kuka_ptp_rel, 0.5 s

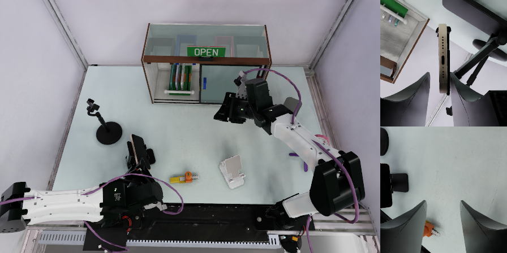R joints 22 83 61 -19 -21 28, 331 -83 183, 52 60 -61, 26 -79 -56, 40. L joints -78 42 18 -43 -49 80, 175 211 106, 80 -9 -60, -29 81 -51, 25. Camera -169 6 955, 51 2 -86, 2 -100 -2

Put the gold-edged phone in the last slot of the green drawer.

R: PTP_REL {A1 0.46, A2 0.49, A3 0.96, A4 -0.96, A5 0.19, A6 1.33}
R: GRIP(39.9)
L: PTP_REL {A1 0.08, A2 -0.24, A3 -0.06, A4 0.11, A5 -0.75, A6 0.52}
L: GRIP(0.0)
